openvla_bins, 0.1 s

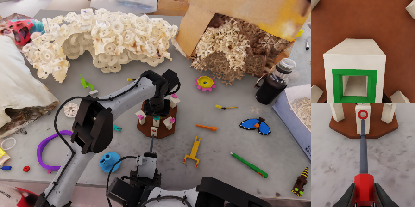R -24 221 713, 11 -39 91, 99 10 -8, 20. L 8 50 849, 3 49 87, 99 11 -10, 38. Camera 761, 0 -61 -80

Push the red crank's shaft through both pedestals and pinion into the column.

128 128 128 128 128 128 19 128 128 128 128 128 128 69
